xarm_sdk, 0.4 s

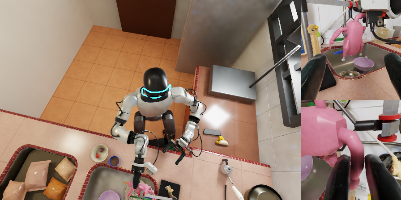R 427 -141 311, 94 -24 -26, 23 -15 96, 16. L 319 53 253, 65 -75 12, -75 -66 2, 71. Camera 371 -66 1127, -43 5 -90, 12 99 0
right.set_servo_cartesian([427.2, -141.1, 311.0, 105.0, -5.2, 74.4])
right.set_gripper_position(182)
left.set_servo_cartesian([318.6, 53.4, 253.3, 8.3, -83.0, 122.9])
left.set_gripper_position(834)

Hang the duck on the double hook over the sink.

right.set_servo_cartesian([432.3, -143.8, 299.9, 109.0, -5.1, 74.2])
right.set_gripper_position(0)
left.set_servo_cartesian([318.8, 53.6, 253.4, 8.8, -82.9, 122.3])
left.set_gripper_position(850)
